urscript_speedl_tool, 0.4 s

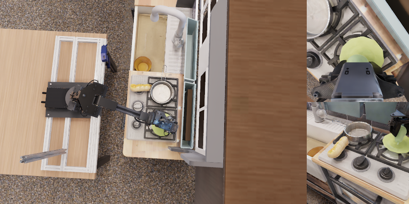R 44 959 32, -7 99 8, 72 11 -69, 39. Camera 1033, 0 99 13, 100 0 0

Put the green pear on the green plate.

speedl(in_tool([0.000, 0.016, 0.039, 0.00, 0.00, 0.00]), a=5)
rq_move(255)
